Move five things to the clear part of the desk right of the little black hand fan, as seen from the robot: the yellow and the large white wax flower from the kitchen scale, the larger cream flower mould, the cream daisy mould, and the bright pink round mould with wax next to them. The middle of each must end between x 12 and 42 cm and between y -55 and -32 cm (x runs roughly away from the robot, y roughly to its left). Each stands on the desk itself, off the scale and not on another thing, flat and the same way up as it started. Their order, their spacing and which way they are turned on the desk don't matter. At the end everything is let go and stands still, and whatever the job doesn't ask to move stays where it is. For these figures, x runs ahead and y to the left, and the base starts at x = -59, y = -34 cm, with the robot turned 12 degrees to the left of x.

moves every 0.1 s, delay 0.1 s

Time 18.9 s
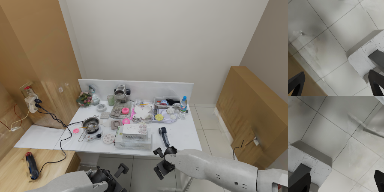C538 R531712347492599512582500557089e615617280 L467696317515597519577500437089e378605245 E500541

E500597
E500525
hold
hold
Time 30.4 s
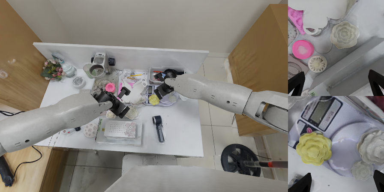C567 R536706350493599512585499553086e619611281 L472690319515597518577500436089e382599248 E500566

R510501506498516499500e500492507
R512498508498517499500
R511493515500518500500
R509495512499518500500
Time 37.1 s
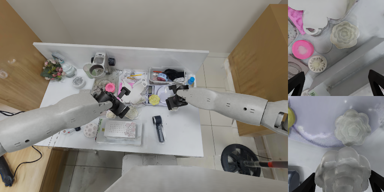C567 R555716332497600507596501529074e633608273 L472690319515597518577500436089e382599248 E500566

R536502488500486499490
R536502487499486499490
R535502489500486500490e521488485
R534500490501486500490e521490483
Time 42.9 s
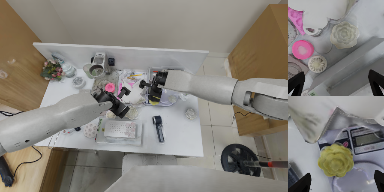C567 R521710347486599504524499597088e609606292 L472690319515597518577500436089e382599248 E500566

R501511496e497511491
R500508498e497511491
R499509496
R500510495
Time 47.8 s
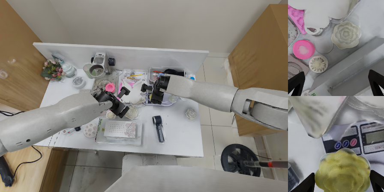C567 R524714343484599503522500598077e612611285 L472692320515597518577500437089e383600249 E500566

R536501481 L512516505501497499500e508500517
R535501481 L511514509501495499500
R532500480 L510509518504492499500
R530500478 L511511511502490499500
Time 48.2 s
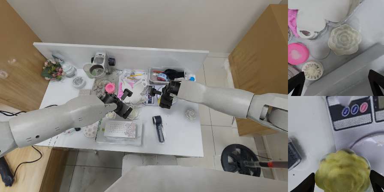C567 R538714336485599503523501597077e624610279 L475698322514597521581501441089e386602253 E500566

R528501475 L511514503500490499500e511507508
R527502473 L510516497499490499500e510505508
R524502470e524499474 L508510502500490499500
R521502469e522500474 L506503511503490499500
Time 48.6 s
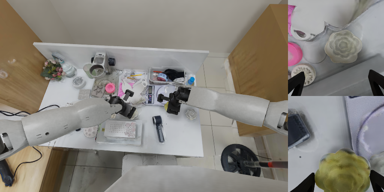C567 R548715327485599503523500597077e634608272 L478705322512597522588500453089e390606255 E500566

R518504465 L506506506502490500500
R516504465 L507509500500490500500
R513503464 L508511496499490499500
R512503464 L507508498500490499500
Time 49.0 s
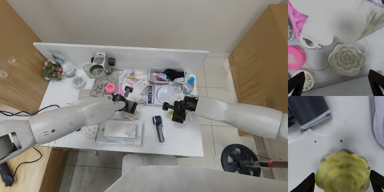C567 R554716314485599503523500597077e642608263 L480706327508596528594502467089e394609255 E500566

R511504463 L505506501500490500500
R511504463 L505506501500490500500
R510503463 L506507500500489499500
R510503463 L506507499500489499500
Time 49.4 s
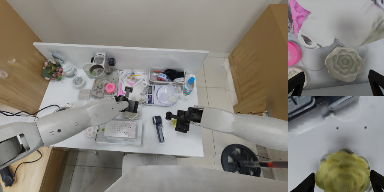C567 R558717301485599504523500597077e647607255 L481708328504596529598502482089e397613254 E500566

R510503463 L505506499500490500500
R510503463 L505506500500490500500
R510503463 L505505500500490499500
R510503463 L505505500500490499500e508504503
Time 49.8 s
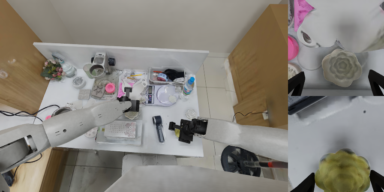C567 R561719287485599504523500597076e652606247 L482711329500595530600501497089e401617253 E500566

R509505465 L504506499500490500500e508503504
R508506468 L504506500500491500500
R505504477e504500483 L504503502501494500500
R502508487e500504488 L503505502500496500500
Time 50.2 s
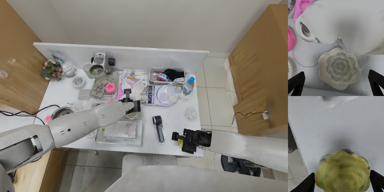C567 R565721275486599503523501597076e655605240 L483714328496595530600501510089e404619254 E500566

R501512493 L502508500
R501514495 L501509499500498500500e503499506
R500511497 L502508498e502497507
R498507498 L502505499
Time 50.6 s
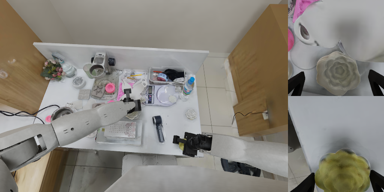C567 R567725272486599502523501597076e655606237 L483717328495595529599501513089e405620255 E500566

R499506499 L501502505
R499506499 L501502505
R499507500 L501505502
R499507500 L502507500
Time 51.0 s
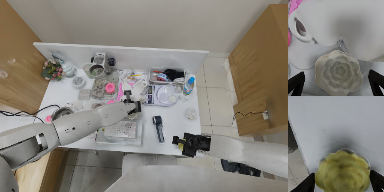C567 R566728271486599502524501597076e654608237 L483719328495596529599501514089e406620256 E500566

R499506500 L502505500e502496508
R499503500501500500514 L502503499e501495508
R499500500501500500514 L501498502
R499499500500499500513 L500495507
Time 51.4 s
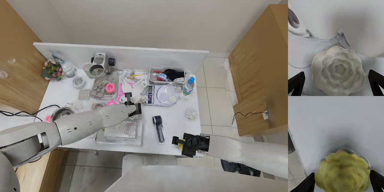C567 R566730271486599503524501597081e653609237 L483722326495596528599501513089e407620257 E500566

L500497505
hold
hold
hold
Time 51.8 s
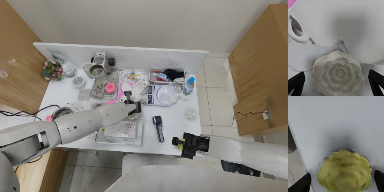C567 R566730271486599502523501597089e653609237 L483721328495596529599501514089e407620257 E500566

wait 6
L500502499
L501505498499499500500
L501508499
L502510499
L501510499
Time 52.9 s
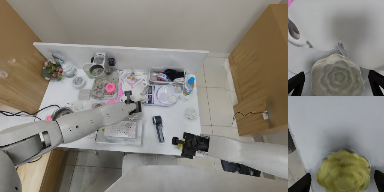C567 R566730271486599503523501597089e653609237 L483723329495595529599501514089e408620258 E500566

L501509498e502498505
L500508497e501496506
L500505498
L500499504501500499460
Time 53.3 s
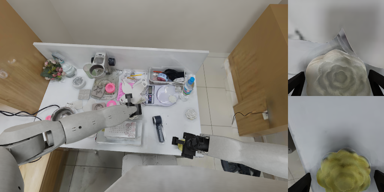C567 R566730271486599503523501597089e653609237 L484729326495596528599502514089e409621259 E500566

L500497505501500499460
L499498502500500500460
L499498501500500500460
L499498501500500500460
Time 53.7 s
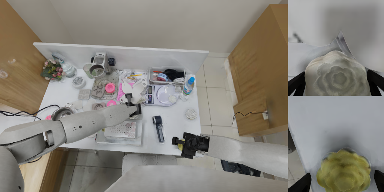C567 R566730271486599503523501597089e653609237 L484729327496596528599500514084e409621259 E500566

L497495500
L495492500
L495484499
L492477500
L494468501
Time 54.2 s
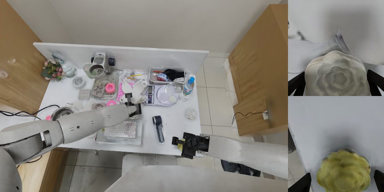C567 R566730271486599503523501597089e653609237 L484725326496596529599500514084e407619259 E500566

L496462502e483481506
L498459502e483479508
L498457505
L497474504
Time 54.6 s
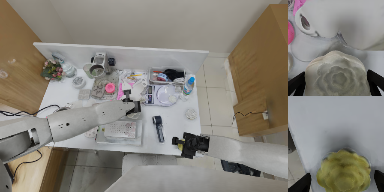C567 R566730271486599503523501597089e653609237 L483711326496596528599500513084e401613260 E500566

L497490503e495489507
L497499499e498494505
L498499498
L499497502
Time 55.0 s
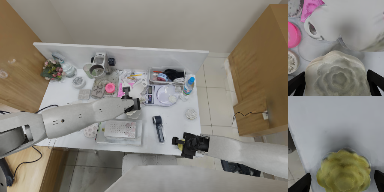C567 R566730271486599503523501597089e653609237 L483707327496596529599500514084e399610263 E500566

hold
hold
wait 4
R502494501 L502499499500505500490
R504489503 L504498499500510500490
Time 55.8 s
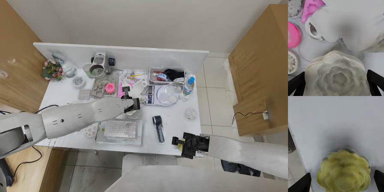C567 R566730271486599502523501597089e653609237 L483707327496596529599500513084e399610263 E500566

R503481503 L512497497500515501490
R503476502 L518493499501518501490
R503474500 L529490499501518499490
R503473500 L536489498500517499490
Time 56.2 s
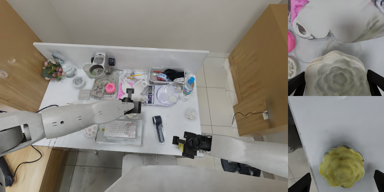C567 R566724271485599503522501598089e656606237 L486707325501596529600502492084e399608264 E500566

R505474500500503500500 L541489496500515499490
R508475500500504500500 L542489495501513499490
R513478499500505499500 L540491494500512499490
R516480496500506499500 L539493493500511500490e520512505
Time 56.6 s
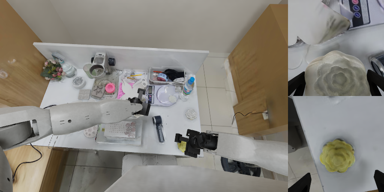C567 R567714273485599504525500597089e660601236 L500704323507596528596501473084e404609269 E500566

R521486493500509499500 L540495494500510499490e522515503
R525490492499510500500 L540497492500509499490
R527495491499510500500 L539502486499509500490
R527496493499511499500 L538503487500509500490
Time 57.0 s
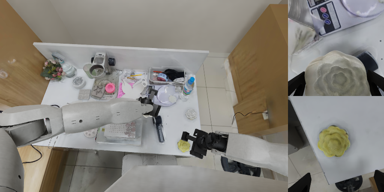C567 R575709272486599506537500593089e664595231 L514702321511596527591501460084e412614272 E500566

R526496493499511499500 L539502490500508500490e526515501
R525496492499510500500 L538503490500508500490e527517499
R525497492499510500500 L539505488500507499490
R527497493499511499500 L537509484499507500490
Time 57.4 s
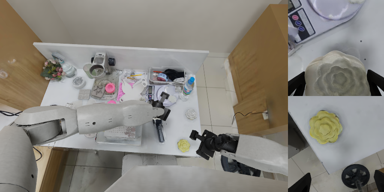C567 R585708271487599508550500586089e668589226 L528703318514595527587501450084e421619273 E500566

R526496494500511500500 L538508486499507499490
R526496494500511500500 L539506489500507499490
R527496493499511499500 L538506490500507500490e530513498
R526496494499511499500 L538506488500507500490e531514496
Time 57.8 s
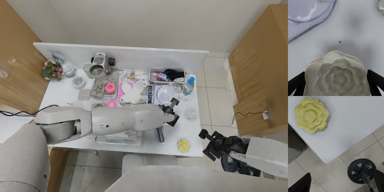C567 R595707270488599510563500577089e672582222 L541708312516596525582501442084e431623274 E500566

R525496495500510500500 L539507486499506499490
R526497494500510500500 L538509483499506499490
R528497494499511499500 L538507487499506500490
R528496495499511499500 L538506489500506500490
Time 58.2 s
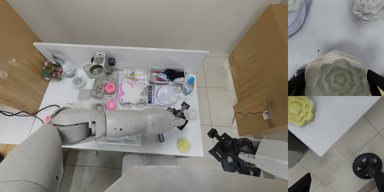C567 R603705269489599511574501567089e674576219 L554712308518596523577501436084e443627274 E500566

R528496496500511499500 L539505489500506499490e533509494
R528496496500511499500 L538505488500505499490e533510492
R528497495499511499500 L537507486499505500490
R528496495499511499500 L538508483499506500490
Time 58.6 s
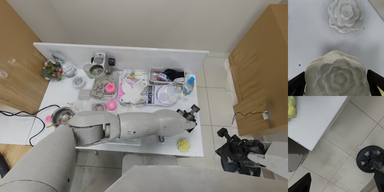C567 R613704268491599512584501555089e676570217 L567714305520595522572501431084e455630273 E500566

R527496496500511499500 L538508486500505500490
R525497496500509499500 L535507490500504499490
R518498496500506499500 L525504493500503499490e522505491
R515497497499506499500 L513508496e515506489
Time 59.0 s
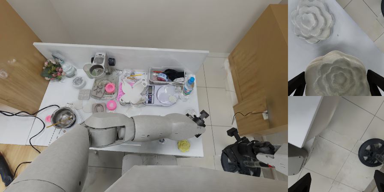C567 R622703267493599514590501543089e678565216 L579719300521596520567501426084e466632272 E500566

R514497497499506499500 L508514494
R514497498500506499500 L504517495499501501490
R514498498500505499500 L504512498
R509498497 L506503499e507503493
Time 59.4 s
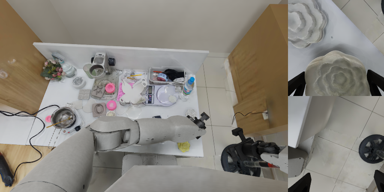C567 R627703267494599514593500536089e678562215 L581725299520596519566501425084e470633269 E500566

R507498497500502500500 L507500499e505504491
R507498497500503500500 L504503498
R509498497499504500500 L503506496
R510498497499504499500 L502506496
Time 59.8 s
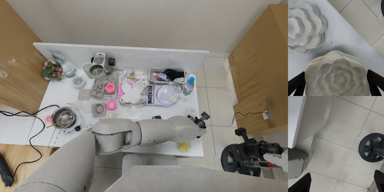C567 R629702266495599515595500533089e678561215 L582726300521596520566501425084e472634267 E500566

R510498497500504499500 L503504499
R507499497 L504502500
R505499497 L504499499500500499514
R503499498 L504498499500500499506e502501495
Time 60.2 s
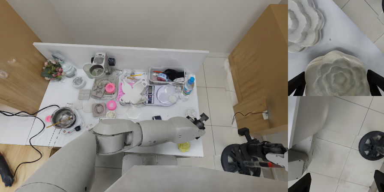C567 R632702266496599515596500529089e679559214 L581729299521596520566501425084e473634267 E500566

R502499498 L504498499500500499505
R501499498 L503499497
R502499498 L502500497
R501499498 L502499499
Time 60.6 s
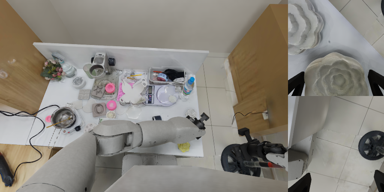C567 R632702266496599515596500529089e679559214 L582728299522596520566501425088e473635266 E500566

L501498500
L501498500
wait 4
L498491501
L495483503
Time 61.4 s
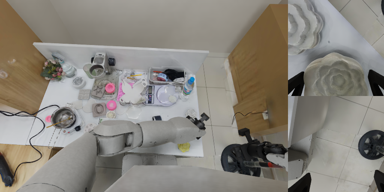C567 R632702266496599515596500529089e679559214 L582728299521596520566501425089e472635266 E500566

L492474504
L487471506
L475478511500498502500
L466485514500498502500
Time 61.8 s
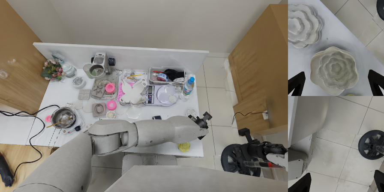C567 R632702266496599515596500529089e679559214 L582718298523596518566499425089e467635266 E500566

L460492516500497502482
L457495517500497503482
L458496517500497503491e466487515
L460494516500497502500e466484517
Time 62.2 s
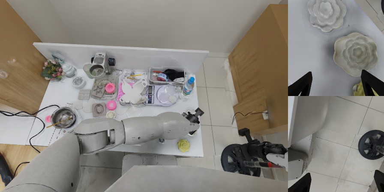C567 R632702266496599515596500529089e679559214 L569715302520597517568498427069e456634268 E500566

L461491521501497501500
L459491523502497502500
L459494518501497502500
L460494515500497502500e469483510
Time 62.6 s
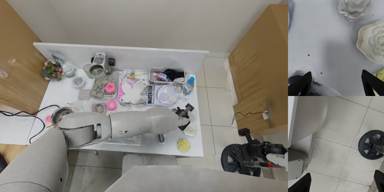C567 R632702266496599515596500529089e679559214 L555712307519597517570499429070e444629272 E500566

L460494515500497502500e469481512
L460491520501497502500
L460490522501497502500
L460492517500497502500
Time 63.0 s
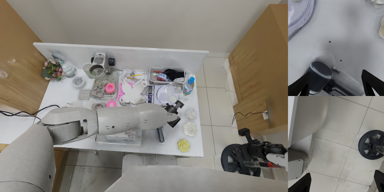C567 R632702266496599515596500529089e679559214 L541710311516597516572500431070e433624274 E500566

L460494515499497502500
L460494514499497502500e471480506
L459494516500497502500e472478507
L460493519501497501500
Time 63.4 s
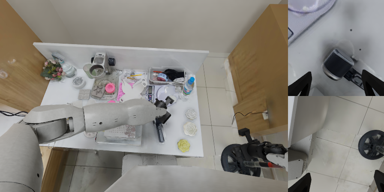C567 R632702266496599515596500529089e679559214 L528709314514598514574499433070e423619275 E500566

L460495519501497501500
L459497516500497502500
L459499515500497502500
L459499515500497502500
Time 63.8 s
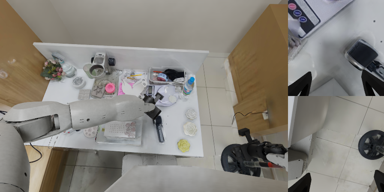C567 R632702266496599515596500529089e679559214 L514708319513598513576499436070e414613275 E500566

L459500515500497502500
L459502514500497502500
L458503514500497502500
L458504513500497503500
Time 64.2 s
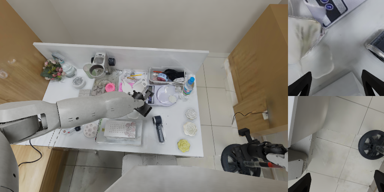C567 R632702266496599515596500529089e679559214 L501709323512598512578498438070e407609273 E500566

L458503514500497503500
L459503514500497502500
L459503514500497502500
L457503514500497502500
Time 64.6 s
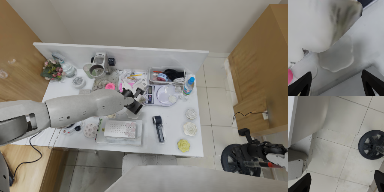C567 R632702266496599515596500529089e679559214 L487711327510599511580499440070e401605271 E500566

L458503514500497502500
L459502514500497502500
L459502514500497502500
L459502514500497502500
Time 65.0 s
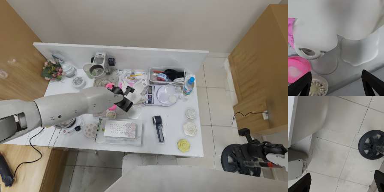C567 R632702266496599515596500529089e679559214 L473714331509599509582498443070e396601270 E500566

L458503515500497502500e490494492
L460503514500497502500e491495492
L473501509501498502500
L477504503500498502500
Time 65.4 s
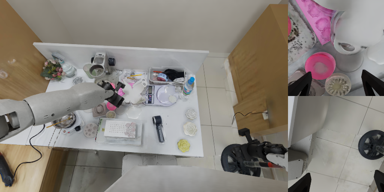C567 R632702266496599515596500529089e679559214 L460714337507599510584500445070e393599268 E500566

L479506504
L477505507
L484503506500499501500
L490504504
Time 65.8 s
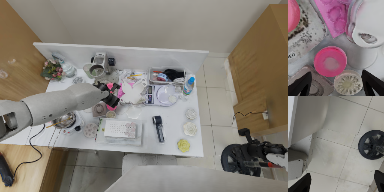C567 R632702266496599515596500529089e679559214 L453718337506599508584500446070e392598267 E500566

L495507504
L496508503
L500506502
L501505502e504506497
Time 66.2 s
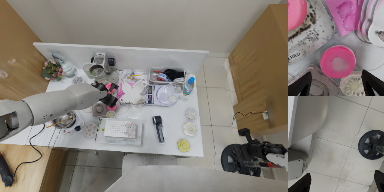C567 R632702266496599515596500529089e679559214 L450720338505600508585500447070e393599268 E500566

L499506502e504507496
L497509499
L498506498
hold
